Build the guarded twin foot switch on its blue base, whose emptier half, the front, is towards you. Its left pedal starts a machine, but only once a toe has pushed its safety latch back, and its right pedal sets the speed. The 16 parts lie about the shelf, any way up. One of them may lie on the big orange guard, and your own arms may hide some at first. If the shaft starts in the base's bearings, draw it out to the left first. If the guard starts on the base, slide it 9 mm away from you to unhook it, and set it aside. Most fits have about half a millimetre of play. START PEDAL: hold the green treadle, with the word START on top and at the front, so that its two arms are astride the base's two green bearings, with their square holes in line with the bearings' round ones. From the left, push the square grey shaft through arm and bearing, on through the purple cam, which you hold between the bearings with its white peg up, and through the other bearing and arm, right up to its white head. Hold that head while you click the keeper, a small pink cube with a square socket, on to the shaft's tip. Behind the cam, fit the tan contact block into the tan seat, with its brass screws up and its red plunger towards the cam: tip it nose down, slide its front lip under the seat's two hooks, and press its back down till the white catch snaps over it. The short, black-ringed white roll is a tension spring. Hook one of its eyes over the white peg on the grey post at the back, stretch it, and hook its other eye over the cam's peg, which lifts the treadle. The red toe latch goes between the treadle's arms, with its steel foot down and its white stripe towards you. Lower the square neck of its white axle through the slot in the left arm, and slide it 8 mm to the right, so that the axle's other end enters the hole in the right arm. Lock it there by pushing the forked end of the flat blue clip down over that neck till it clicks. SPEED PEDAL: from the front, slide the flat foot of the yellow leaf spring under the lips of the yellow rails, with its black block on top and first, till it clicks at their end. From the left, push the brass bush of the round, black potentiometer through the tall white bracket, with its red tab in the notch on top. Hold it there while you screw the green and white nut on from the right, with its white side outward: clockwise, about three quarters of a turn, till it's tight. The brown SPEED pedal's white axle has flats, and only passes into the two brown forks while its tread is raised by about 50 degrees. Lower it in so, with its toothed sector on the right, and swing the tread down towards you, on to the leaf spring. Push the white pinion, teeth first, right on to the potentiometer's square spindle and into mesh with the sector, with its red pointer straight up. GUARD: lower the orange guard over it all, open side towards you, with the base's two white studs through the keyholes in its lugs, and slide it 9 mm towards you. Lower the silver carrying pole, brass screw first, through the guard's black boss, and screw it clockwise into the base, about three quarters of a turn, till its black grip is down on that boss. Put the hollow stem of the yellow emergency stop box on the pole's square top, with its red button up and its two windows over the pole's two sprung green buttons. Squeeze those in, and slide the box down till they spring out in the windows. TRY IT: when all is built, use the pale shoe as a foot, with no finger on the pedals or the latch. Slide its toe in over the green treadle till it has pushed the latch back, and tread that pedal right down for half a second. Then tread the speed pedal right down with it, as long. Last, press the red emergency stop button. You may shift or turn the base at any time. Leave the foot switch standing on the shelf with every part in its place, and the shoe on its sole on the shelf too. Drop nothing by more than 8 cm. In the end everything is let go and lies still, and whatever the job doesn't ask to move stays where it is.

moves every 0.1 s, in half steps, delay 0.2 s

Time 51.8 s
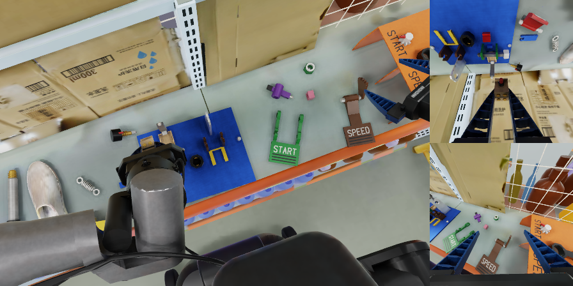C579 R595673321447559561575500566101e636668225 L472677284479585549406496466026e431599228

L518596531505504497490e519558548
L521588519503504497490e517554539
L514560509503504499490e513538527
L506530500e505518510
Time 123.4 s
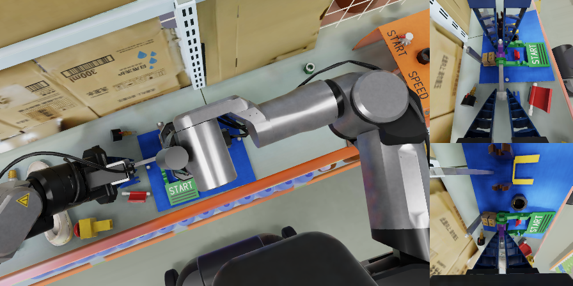C579 R479699282469594512530521407010e565631291 L459703276556575534530520407020e406626193

L515498505
L513498504
L510498503
L508498502
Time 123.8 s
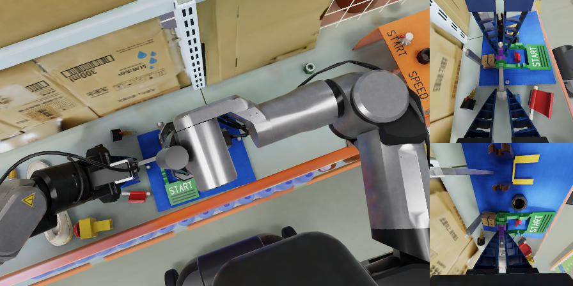C579 R479699282469594512530521407010e565631291 L460704277556575534530520407020e406626194

L506498502
L506498502
L506498502
L506498502
L506498502
L506498502
L506498502
L504498501
hold
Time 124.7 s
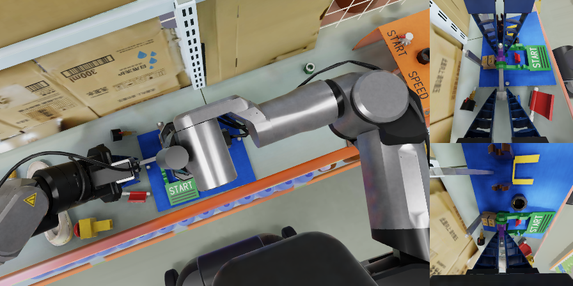C579 R479699282469594512530521407010e565631291 L461704277556575534530520407020e406626195

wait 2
R500500500500500500514
R500500500500500500510
R500500500500500500507
hold
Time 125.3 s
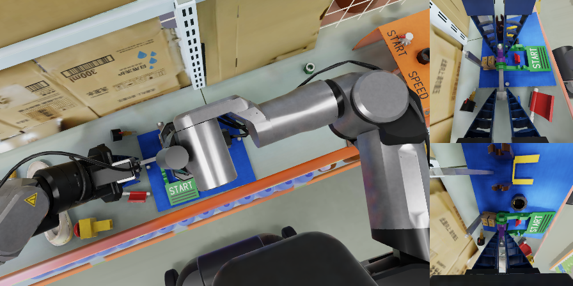C579 R479699282469594512530521407020e565631291 L461703277556575534530520407020e406626195

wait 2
R503488499
R507476498
R507468498
R507468498
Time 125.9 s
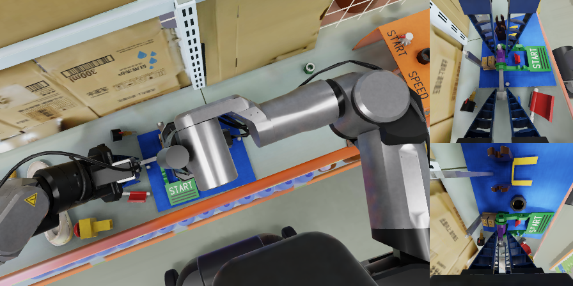C579 R480698282470595511530521407020e565631291 L461703277556575534530520407020e406626195

R506468495
R506468495
R505472497
R503484499
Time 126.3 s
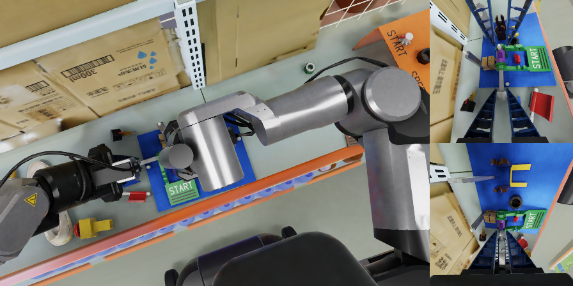C579 R481692281470595511530521407020e567628291 L461703277556575534530520407020e406626195

R501492498
hold
hold
hold
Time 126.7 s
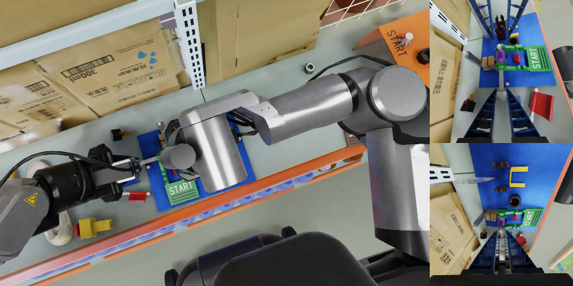C579 R482690281469594511530521407020e567626291 L461703277556575534530520407020e406626195

hold
L508500502
L513500504
L519500506
L519500506
L519500506
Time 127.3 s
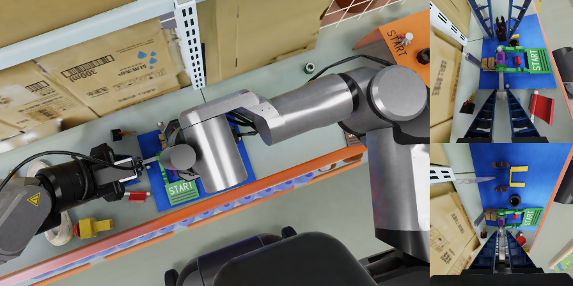C579 R482690281469594512530521407020e567626291 L463703278556575534531519407020e407626196

L518500508
L513500504
L511500504
L513500504
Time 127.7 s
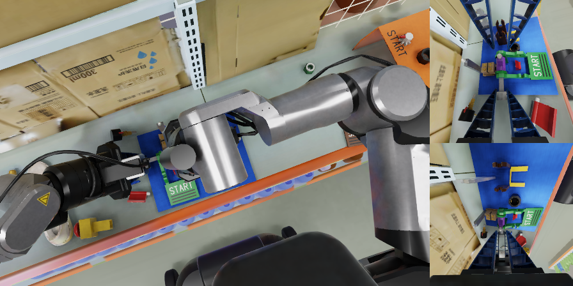C579 R482689281469594512530521407020e567626291 L466703279556575534530519407020e407627198

L515500505
L513500504
L511500504
L513500504
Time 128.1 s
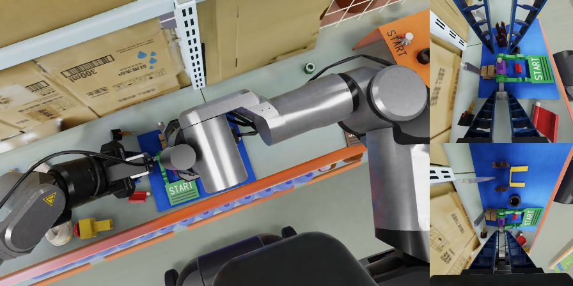C579 R482689281469594512530521407020e567626291 L468703279556575534531519407020e407627199

L513500504
L511500504
L511500504
L511500504
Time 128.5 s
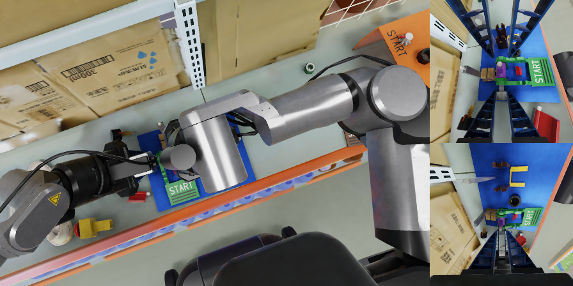C579 R482689281469594512530521407020e567626291 L470703280556575534531519407020e407627200

L511500504
L508500502
L508500502
L511500504
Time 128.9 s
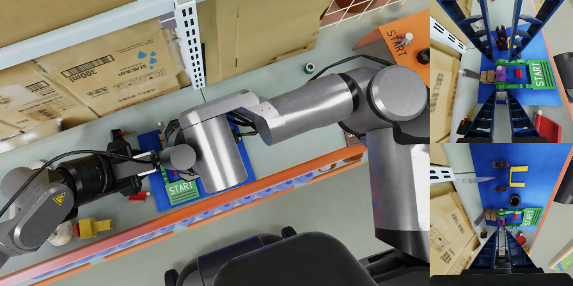C579 R482689281469594512530521407020e567626291 L471703280556575534531519407020e407627201

L513500504501502498490
L513500504
L510500503
L508500502
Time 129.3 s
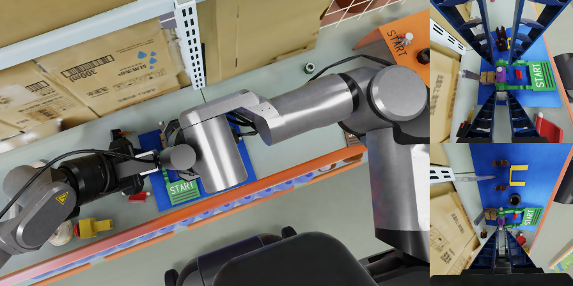C579 R482689281469594512530521407020e567626291 L473703281557575534530519407020e408628202

L506500502
L506500502
L506500502
L506500502
L506500502
L504500501
L504500501
L506500502
L506500502
L504500501
L504500501
L504500501
L498500499
L492500498501502503490
L489500496
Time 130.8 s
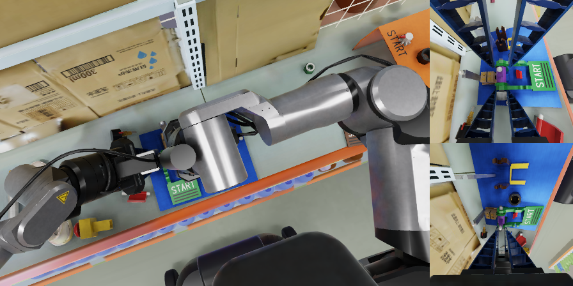C579 R482689281469594512530521407020e567626291 L473703281557575534530519407020e408628202

L487500496
L484500497
L482500498
L484500499
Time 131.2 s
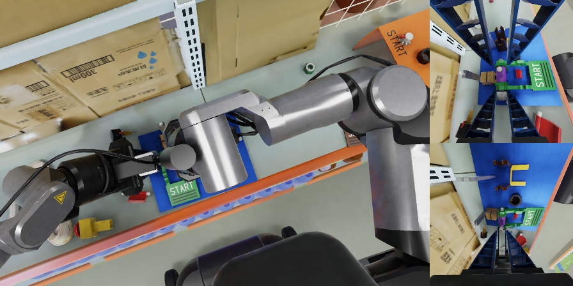C579 R482689281469594512530521407020e567626291 L472703280557575533529519406020e408628201

L483500501501498504490
L481500500
L481500500
L481500500
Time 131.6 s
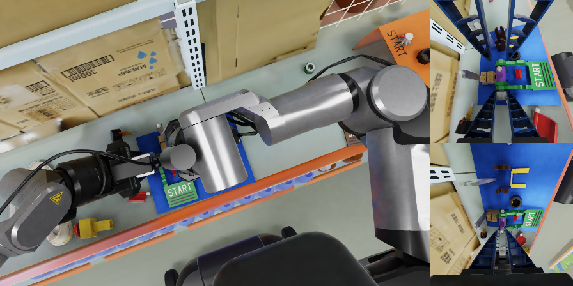C579 R482689281469594512530521407020e567626291 L471703279557576533529519406019e407627200

L483502501
L480502502503498503490
L480500502
L481500500
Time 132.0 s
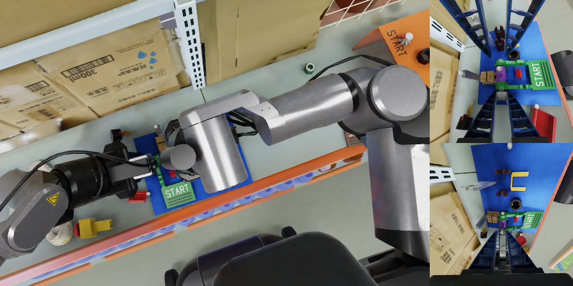C579 R482689281469594512530521407020e567626291 L469703279557576533529519406019e407627199

L481500500501500504490
L483500501
L486502504
L488502505
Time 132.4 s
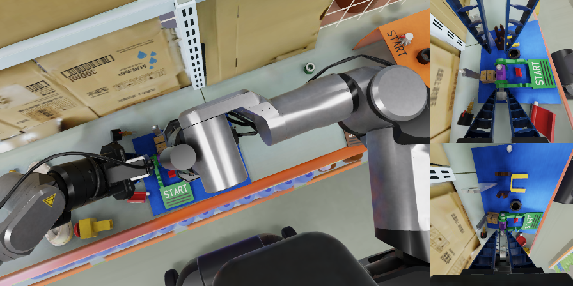C579 R482689281469594512530521407020e567626291 L468703278556576533529520406019e407626198

L488502505
L488500505
L490500505
L490500505
L490500505
L490500505
L490500505
L491500503
L492500504
L493502502
L495502503
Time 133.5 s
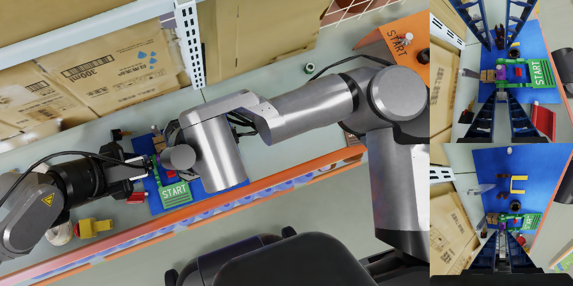C579 R482689281469594512530521407020e567626291 L467703278555576533528520406020e407626198

L495500503
L495500503
L495500503
L495500503
L495500503
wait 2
L494500500
L490500497
L489500496
L491502495499498502490
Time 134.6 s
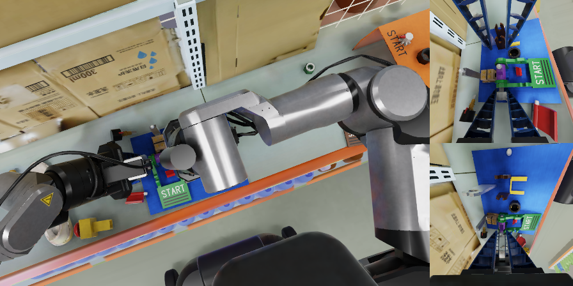C579 R482689281469594512530521407020e567626291 L466703278555577533528521406020e407626198

L491502495
L492500493
L492500493
L494502494
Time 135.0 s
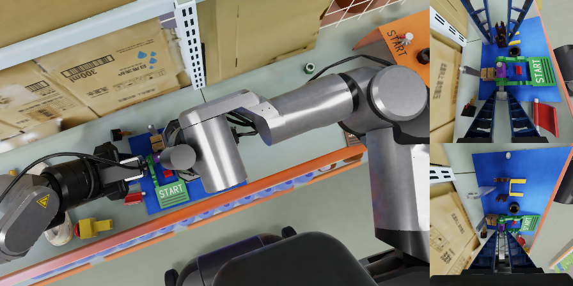C579 R482689281469594512530521407020e567626291 L463703278554577534529521407019e407625197

L495502494498500499490
L494502494
L492500493497498501490
L492500493
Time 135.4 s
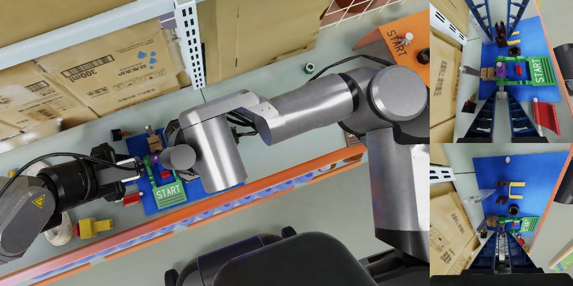C579 R482689281469594512530521407020e567626291 L462703278554577534529521407019e407625196

L494502494
L499502496
L501502496
L503500497
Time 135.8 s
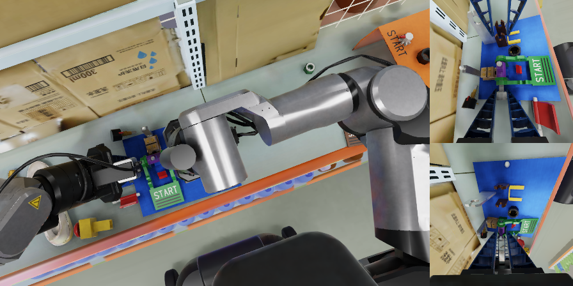C579 R482689281469594512530521407020e567626291 L460703277552578534530521407020e407624195

L503500497
L503500497
L503500497
L503500497
L503500497
L503500497
L503500497
hold
L499500497
L495500496
L492500498
L490502499
L490500499
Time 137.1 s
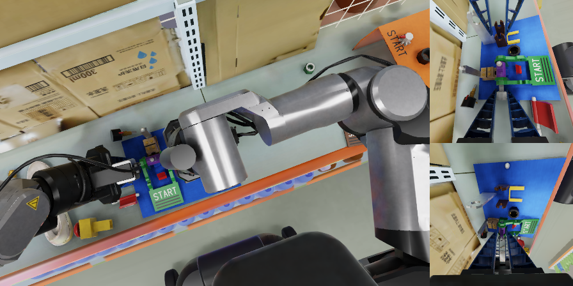C579 R482689281469594512530521407020e567626291 L460703276553578534530520407019e407624194

L488500498
L485500500
L487500500
L487500500
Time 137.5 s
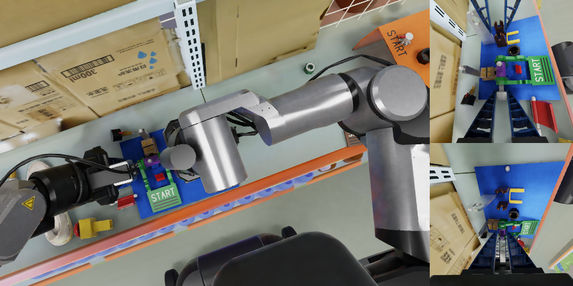C579 R482689281469594512530521407020e567626291 L458703275553578533529520407019e406624193

L487500500
L485500500
L487500500
L491500501
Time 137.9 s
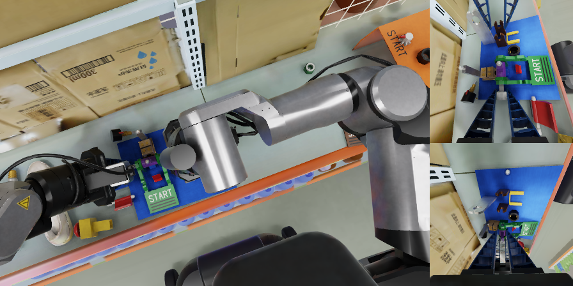C579 R482689281469594512530521407020e567626291 L457703275553578533529520406019e406624193

L495500503
L495500503
L494500505
L494500505
L497500503
L497500503
L497500503
L497500503
L497500503
L497500503
L497500503
L497500503
L493500502
L491500501
L490500499
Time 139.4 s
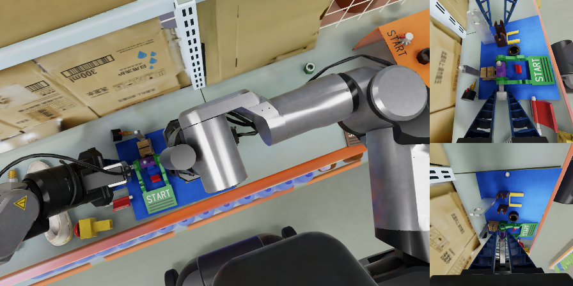C579 R482689281469594512530521407020e567626291 L456703275553578533529520407019e406624192

L490500497
L489500496
L489500495499498497490
L491500495
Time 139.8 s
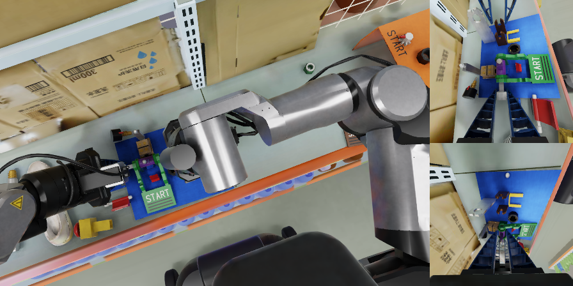C579 R482689281469594512530521407020e567626291 L454703275553578534529521407019e406624192

L493500496
L493500496
L493500496
L495500496
